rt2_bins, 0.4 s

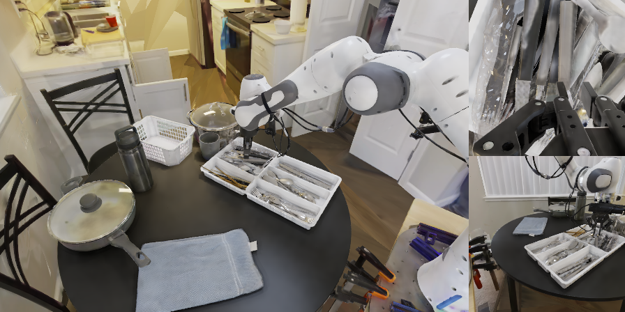R 737 -137 74, 5 2 -100, -58 81 -1, 22. Camera 198 559 785, 51 -58 -63, -76 -65 -1

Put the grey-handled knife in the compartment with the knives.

0 130 128 124 128 128 128 190
